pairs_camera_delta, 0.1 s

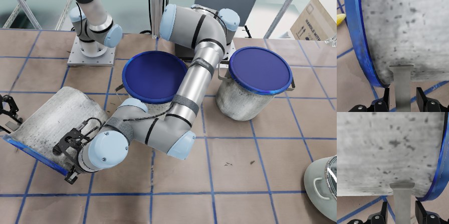R -548 49 644, 14 62 77, -45 74 -51, 41. L -304 180 622, -59 32 74, 42 -66 62, 40. Camera 795, 6 -49 -87

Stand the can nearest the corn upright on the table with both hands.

R: position x=+0 y=+3 z=+3 rotation rx=-0.1 ry=+0.1 rz=-0.1 grip=-1 | L: position x=-4 y=+1 z=+4 rotation rx=+0.0 ry=-0.1 rz=+0.2 grip=-1
